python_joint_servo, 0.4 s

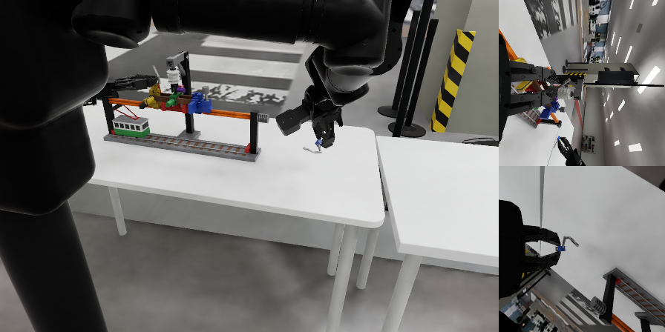R joints -61 -79 90 -88 33 -6 27, 532 -491 112, 59 0 -81, 66 57 48, 16. L joints -25 42 -53 -93 47 -10 -4, 579 50 238, 73 -69 -2, -69 -73 -1, 6. Camera -420 -484 559, 84 19 -50, 22 -98 1
right.servo_j([-1.058, -1.387, 1.571, -1.535, 0.569, -0.104, 0.477])
right.gripper.move(0.016)
left.servo_j([-0.434, 0.739, -0.931, -1.622, 0.828, -0.174, -0.065])
left.gripper.move(0.006)

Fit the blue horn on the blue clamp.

right.servo_j([-0.999, -1.447, 1.534, -1.878, 0.220, 0.294, 0.459])
right.gripper.move(0.000)
left.servo_j([-0.412, 0.686, -0.937, -1.663, 0.772, -0.148, 0.133])
left.gripper.move(0.005)
